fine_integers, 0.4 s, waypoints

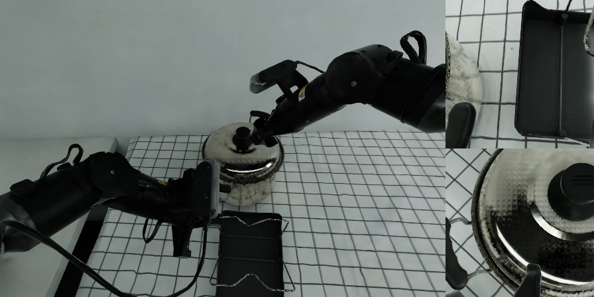R 370 -48 267, 45 35 -82, 61 -79 0, 74. L 209 66 192, 13 -61 -79, -98 3 -18, 3. Camera 9 37 595, 69 3 -73, 0 -100 -4
37035,-4809,26707,-26732,-9141,-8386,7426,20901,6634,19185,18147,-19855,8017,264

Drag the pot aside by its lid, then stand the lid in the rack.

39033,-3931,27115,-27002,-8027,-9022,7488,20901,6636,19183,18166,-19835,8009,0
